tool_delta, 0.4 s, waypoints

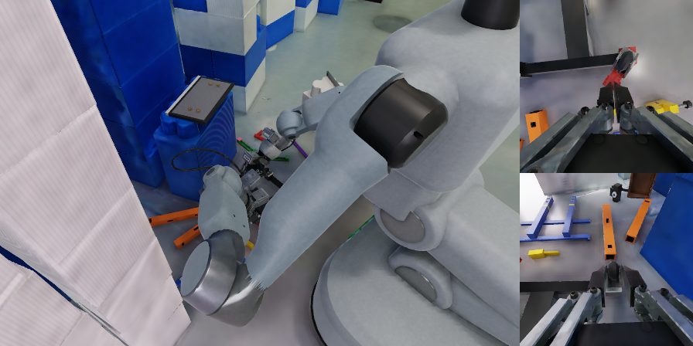R -79 912 735, -63 59 -50, -66 -6 75, 22. L -5 918 602, 30 93 23, 60 1 -80, 3. Camera 1000, 0 75 67, 100 0 0

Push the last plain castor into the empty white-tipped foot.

R501500500500500500478 L496501507500500500499
